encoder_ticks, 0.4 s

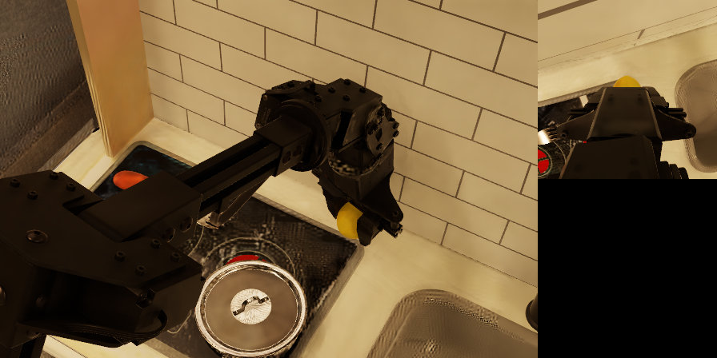R joints -8 34 -14 0 58 9, 434 -64 56, 19 -4 -98, -30 -95 -1, 30. Camera 39 -193 591, 56 32 -76, 49 -87 0
1959,2438,1891,2049,2703,2146,30

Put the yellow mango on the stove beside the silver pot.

2067,2394,1972,1981,2687,2464,0
